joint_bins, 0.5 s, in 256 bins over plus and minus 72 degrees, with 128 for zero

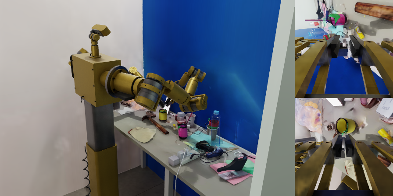R joints -38 75 74 -74 57 101 36, 483 -40 171, 1 60 -80, 7 -80 -60, 8. L joints 47 104 65 81 -27 -101 -16, 452 -29 170, 17 -82 -55, 1 56 -83, 21. Camera -727 -1442 890, 55 76 -34, 81 -59 0

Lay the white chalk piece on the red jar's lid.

128 128 128 128 128 128 128 0 128 120 131 136 119 120 121 62
